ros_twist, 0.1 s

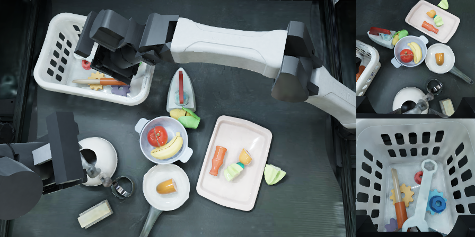R 157 139 52, 14 61 -78, 97 -26 -3, 41. L -84 183 200, 14 -56 -82, -97 -23 -1, 46. Camera -118 -10 718, 21 0 -98, -2 -100 -1

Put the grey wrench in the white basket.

right_twist: {linear: {x: -0.004, y: 0.003, z: -0.001}, angular: {x: 0.04, y: 0.00, z: -0.01}}
right_gripper: {position: 0.013}
left_twist: {linear: {x: 0.000, y: 0.000, z: 0.000}, angular: {x: 0.00, y: 0.00, z: 0.00}}
left_gripper: {position: 0.045}
